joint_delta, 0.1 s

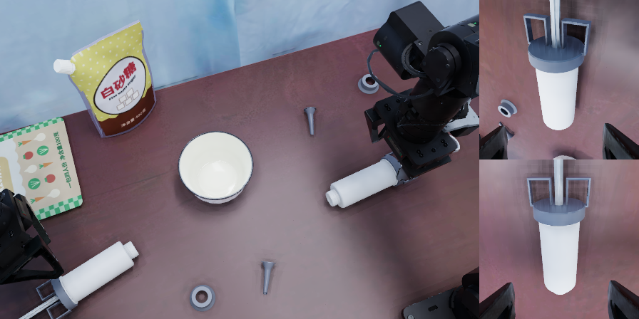R joints 7 83 61 -68 -3 93, 235 -272 115, -1 5 -100, -100 -8 0, 66. L joints -3 109 81 -83 20 -109, 266 239 104, -34 -32 -88, 87 26 -43, 65. Camera 49 37 710, 39 -14 -91, -34 -94 0

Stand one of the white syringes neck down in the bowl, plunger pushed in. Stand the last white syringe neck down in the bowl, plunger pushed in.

R500519429591500503501 L474493418593508473496
